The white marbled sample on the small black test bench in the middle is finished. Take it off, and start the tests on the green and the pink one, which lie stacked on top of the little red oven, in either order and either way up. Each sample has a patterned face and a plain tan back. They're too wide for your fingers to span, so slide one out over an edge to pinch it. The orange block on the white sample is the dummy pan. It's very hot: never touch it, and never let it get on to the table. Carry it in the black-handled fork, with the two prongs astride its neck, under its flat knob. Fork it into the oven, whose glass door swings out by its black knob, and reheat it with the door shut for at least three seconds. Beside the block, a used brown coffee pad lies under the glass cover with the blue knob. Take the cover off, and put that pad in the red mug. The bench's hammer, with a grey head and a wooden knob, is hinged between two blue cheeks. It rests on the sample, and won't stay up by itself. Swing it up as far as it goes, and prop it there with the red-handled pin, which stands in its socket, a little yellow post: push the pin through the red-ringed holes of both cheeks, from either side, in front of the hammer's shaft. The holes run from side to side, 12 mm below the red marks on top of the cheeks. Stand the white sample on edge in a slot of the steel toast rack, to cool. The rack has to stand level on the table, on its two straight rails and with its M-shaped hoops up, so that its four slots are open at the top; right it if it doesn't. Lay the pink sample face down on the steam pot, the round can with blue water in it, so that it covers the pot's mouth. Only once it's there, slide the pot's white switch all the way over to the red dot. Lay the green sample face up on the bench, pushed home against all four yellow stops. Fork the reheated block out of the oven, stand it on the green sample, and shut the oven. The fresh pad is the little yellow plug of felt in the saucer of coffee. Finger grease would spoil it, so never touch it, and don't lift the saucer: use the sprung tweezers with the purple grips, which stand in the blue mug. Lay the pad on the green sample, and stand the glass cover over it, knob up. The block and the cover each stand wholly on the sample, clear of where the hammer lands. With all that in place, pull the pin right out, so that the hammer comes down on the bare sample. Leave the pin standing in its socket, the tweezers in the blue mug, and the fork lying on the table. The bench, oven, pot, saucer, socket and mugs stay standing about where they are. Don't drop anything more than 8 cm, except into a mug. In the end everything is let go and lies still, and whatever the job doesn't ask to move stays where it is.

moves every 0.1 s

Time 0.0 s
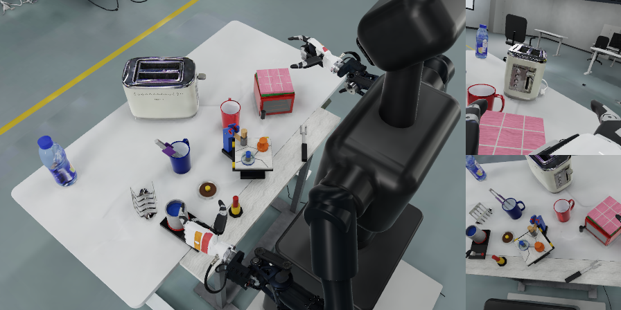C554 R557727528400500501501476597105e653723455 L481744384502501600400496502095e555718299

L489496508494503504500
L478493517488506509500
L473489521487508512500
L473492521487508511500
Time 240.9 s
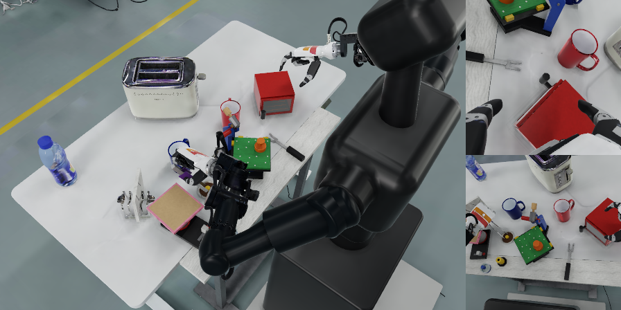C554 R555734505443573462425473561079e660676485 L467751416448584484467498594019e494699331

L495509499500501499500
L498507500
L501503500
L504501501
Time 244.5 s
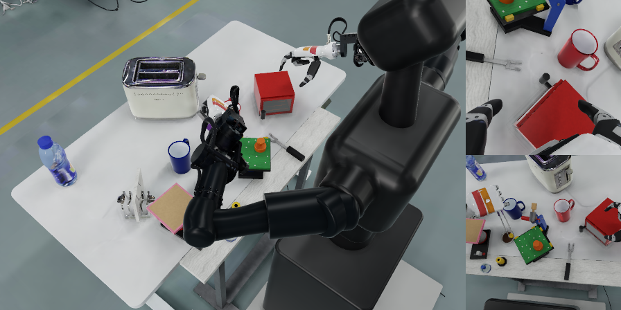C554 R555734505444573462425473561079e660676485 L490721438460591512528500596016e488674337

L521497524500518497490
L512499515500510498490
L508507510500506499490
L508515509500507499490e500497511
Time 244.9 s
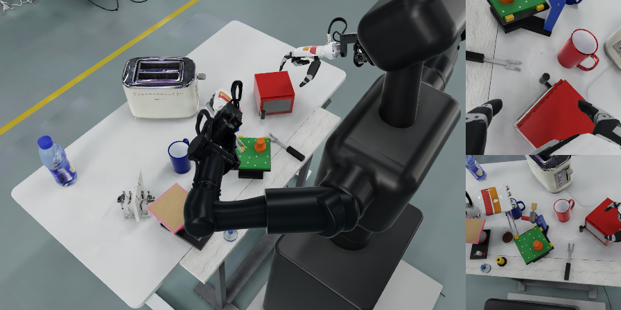C554 R555734505444573462425473561079e660676485 L496723444465592517543499590016e487674342

L510517509500507498490e500496512
L506507510501506499490
L504503506501503499490
L502506502
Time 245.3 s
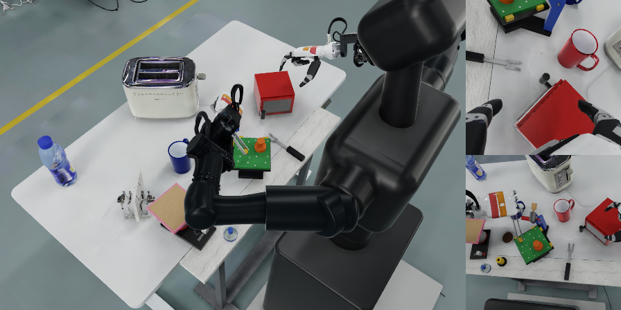C554 R555734505444573462425473561079e660676485 L498726447468593520549498587016e487673345

L501508501
L501509500e500495504
L501508500e500492505
L500502502
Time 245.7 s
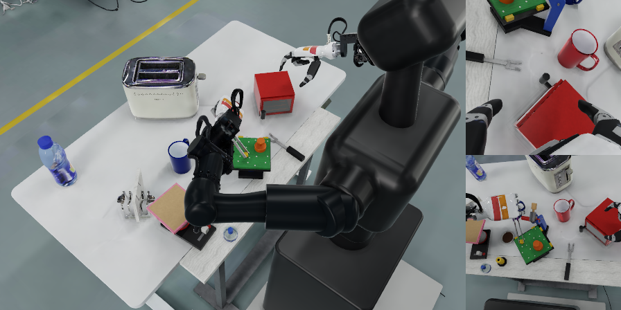C554 R555734505444573462425473561079e660676485 L498730447468593520549498587016e487672346

L500503502
L500506501
L501505500
L501503500
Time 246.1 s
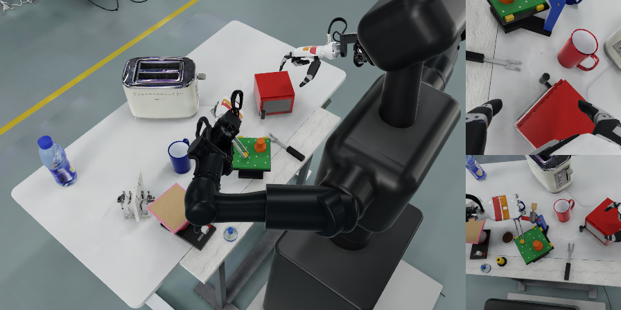C554 R555734505444573462425473561079e660676485 L498731447468593520549498587016e487672347

Le500495503
Le500494503
L500497502
L500498501
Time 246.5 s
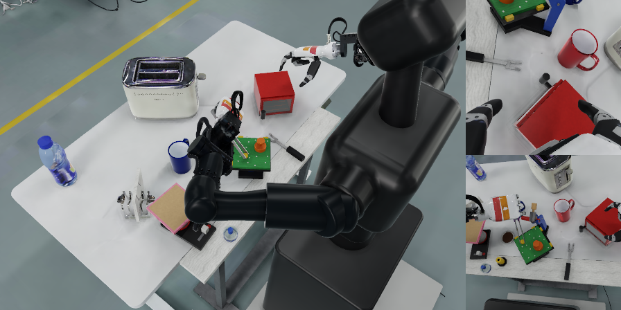C554 R555734505444573462425473561079e660676485 L498732447468593520549498587016e487671347

hold
hold
L500502501501500500490
L500505502503499501490
L500506500
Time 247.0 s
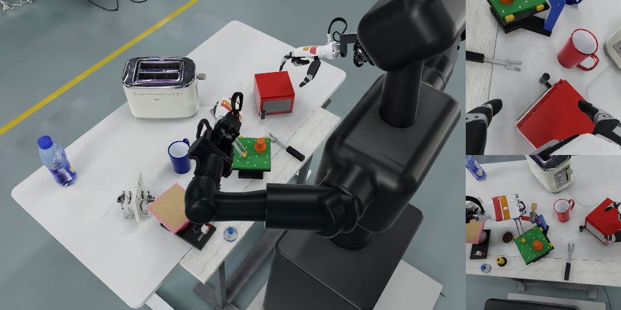C554 R555734505444573462425473561080e660676485 L497732447467592522548496588016e487672347

L502505499
L502503500
L501504500e500493504
L501503500500500499514e500493504
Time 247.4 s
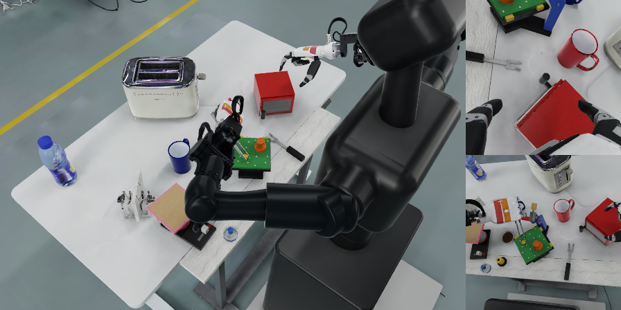C554 R555734505444573462425473561080e660676485 L498734447468592522548496588016e487672348

L500500500500500500512
L500500500500500500508
hold
hold
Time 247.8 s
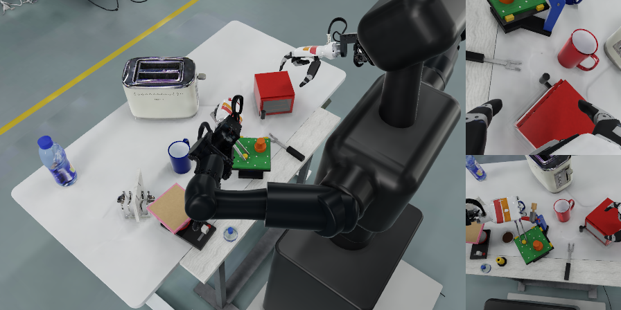C554 R555734505444573462425473561080e660676485 L498734447468592522548496588019e487671348

hold
L500494500
L500488500
L496479493500497501500
L493475485500494502500
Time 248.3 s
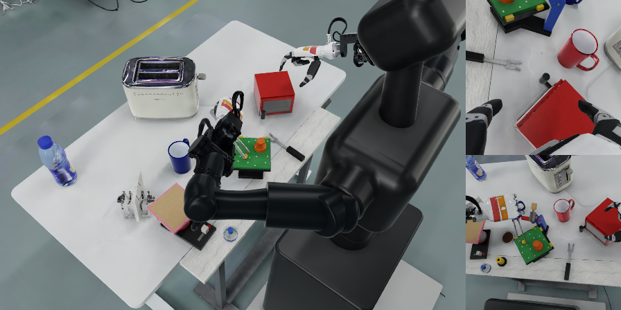C554 R555734505444573462425473561080e660676485 L497729445467592521545496589019e487668346

L485481478501489504500
L479491472501485506500
L485497478500489504500
L483498482500489503496
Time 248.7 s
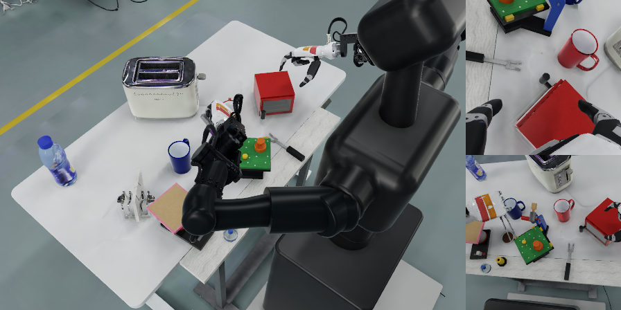C554 R555734505444573462425473561080e660676485 L490725437458589515530498595019e488665338

L476496481501485504500
L471496483501483505500
L470496488500483506500
L468496495500483506500
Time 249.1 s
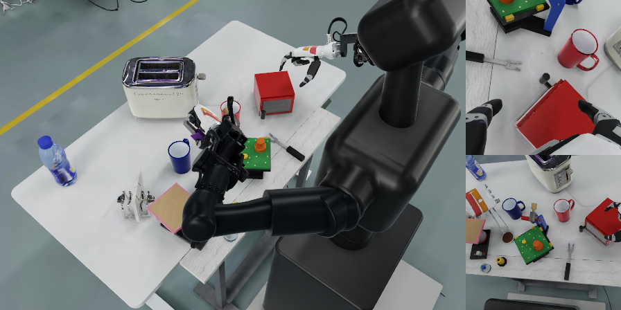C554 R555734505444573462425473561080e660676485 L478723431448585504505498600019e488665336

L468496501501483505500
L482499502500491503500
L483500506500492503500
L473498510500488504500
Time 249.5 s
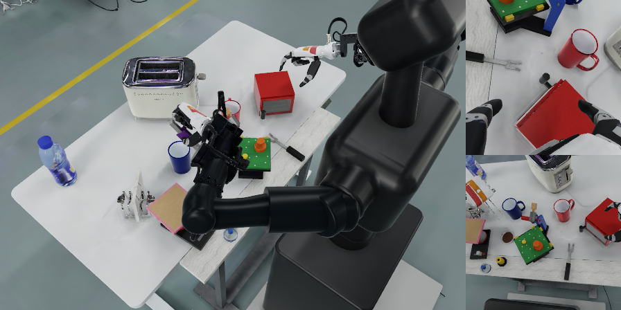C554 R555734505444573462425473561080e660676485 L467721432443582495487497599019e487667341

L477498510500490503500
L480499513500491503500e500515519
L478498515501491503500e501517521
L481504513500492502500
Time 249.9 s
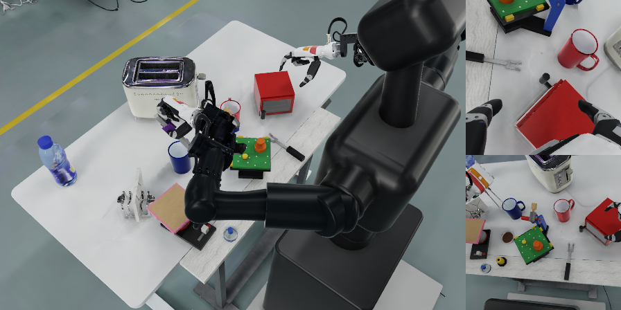C554 R555734505444573462425473561080e660676485 L457720437441579488473495596019e488672348

L485502511499493502500
L493499508500496501500
L497504506
L496509505500499501500e502516505
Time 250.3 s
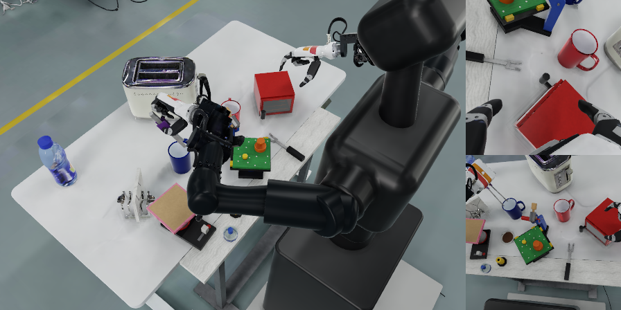C554 R555734505444573462425473561080e660676485 L453720440440578485468494595019e488674353

L496511504500498501500e502519505
L499515501
L499510502499499500500
L498506503
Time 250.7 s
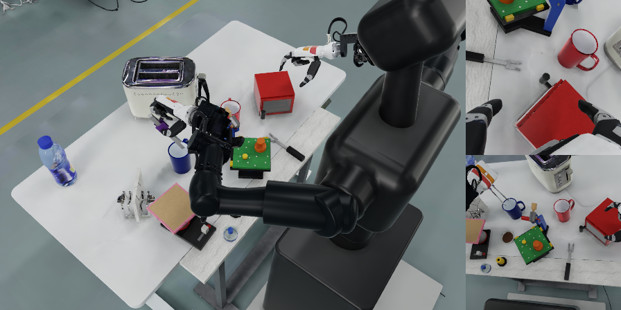C554 R555734505444573462425473561080e660676485 L452724441440578483466494594019e489679355

L499506503500499500500
L498506502e503513503
L499506502500499500500e503513502
L500509499
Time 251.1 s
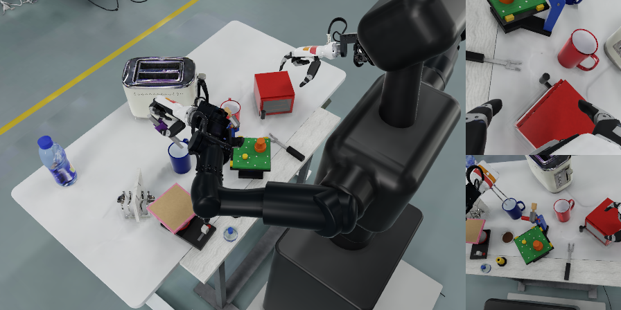C554 R555734505444573462425473561080e660676485 L451726442440578483465494594019e490682356

L501504500
hold
hold
L501513501
L502525501
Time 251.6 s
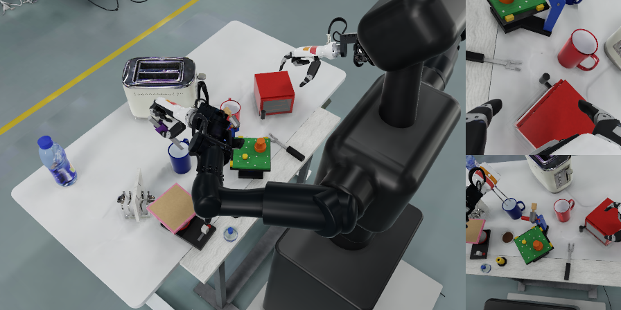C554 R555734505444573462425473561080e660676485 L451729442440578482465494593019e490684357

L504534501
L504534501
L504522501
L503519501
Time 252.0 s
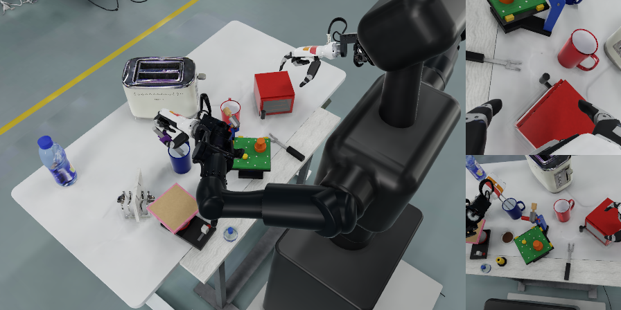C554 R555734505444573462425473561080e660676485 L452740443440578482465494593019e492689358

L502519501
L503521500
L502514501
L501512501
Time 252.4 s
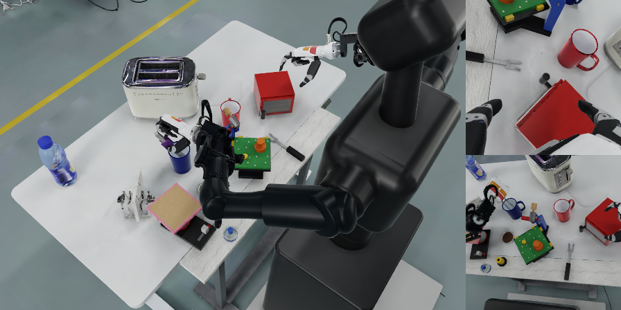C554 R555734505444573462425473561080e660676485 L452746443440578482465494593019e493693360

L501511500
L502510500
L502507501
L501506501
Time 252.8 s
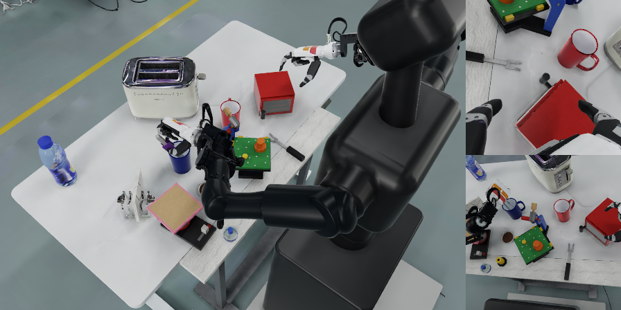C554 R555734505444573462425473561080e660676485 L453750443440578482465494593019e494694360

L501506500
L501507500
L501507500
L501504500500500500526
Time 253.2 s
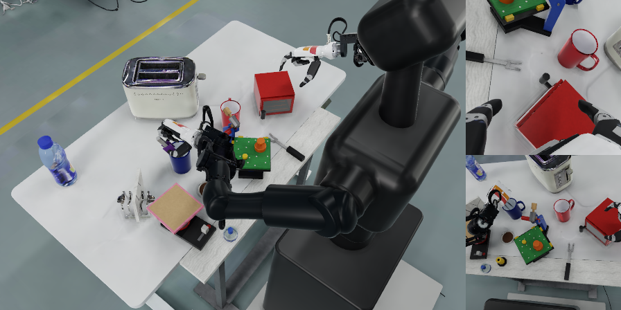C554 R555734505444573462425473561080e660676485 L453752443440578482465494593023e495696361

L501502500500500500526
L500500501500500500513
hold
hold
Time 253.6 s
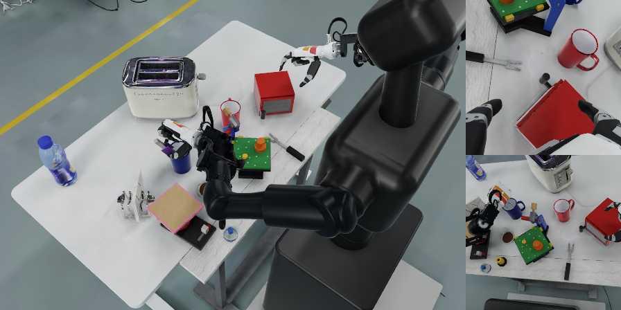C554 R555734505444573462425473561080e660676485 L453752443440578482465494593037e495695361

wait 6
L510487502
L520474504
L523469488503501494500
L521472469504501488500
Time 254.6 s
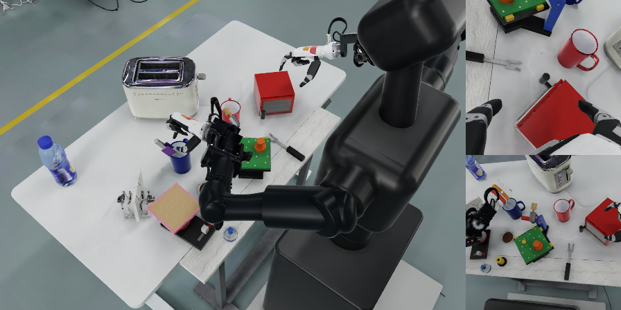C554 R555734505444573462425473561080e660676485 L462743441446583485466494594037e493693356

L512483459503499489500
L510494460503499490500e498506454
L511500463502499489500e503511456
L514508461501499488496
